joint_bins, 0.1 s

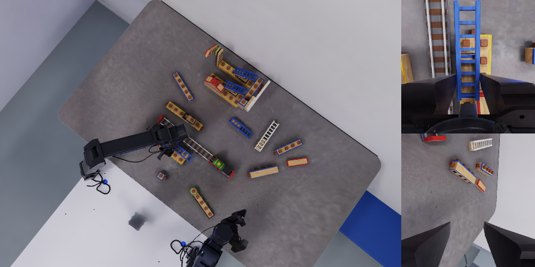R joints 3 41 34 -28 14 97, 271 -329 183, 79 -18 -58, 58 -9 81, 46. L joints -35 114 95 -65 7 -122, 324 60 96, -1 -17 -99, -100 3 1, 31. Camera 296 -116 1526, 10 9 -99, 61 -79 -1

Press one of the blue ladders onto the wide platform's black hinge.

128 128 128 128 128 128 132 128 128 128 128 128 128 0
